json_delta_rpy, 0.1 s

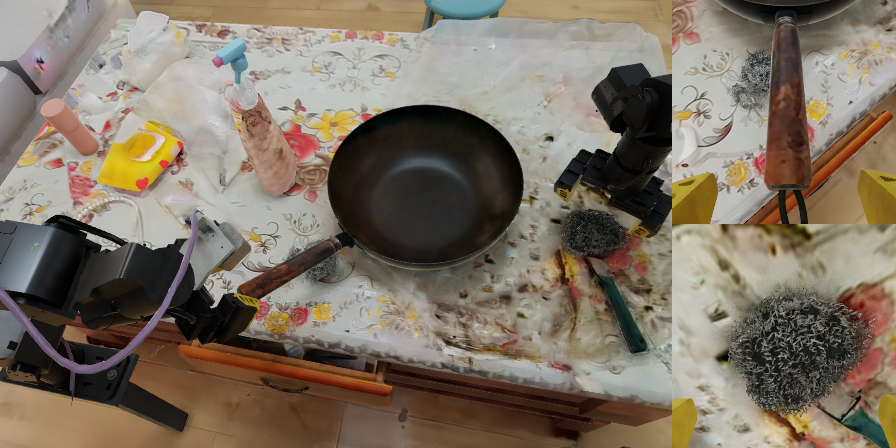R 370 -333 73, 4 -2 -100, -47 -88 0, 94. L 117 169 168, 52 -41 -75, -63 -78 0, 73. Camera -107 -72 724, 51 19 -84, 20 -97 -10

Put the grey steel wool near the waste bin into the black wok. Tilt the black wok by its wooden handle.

{"right": {"position": {"x": -0.1, "y": -0.8, "z": -5.5}}, "left": {"position": {"x": 3.7, "y": -3.5, "z": -4.5}}}
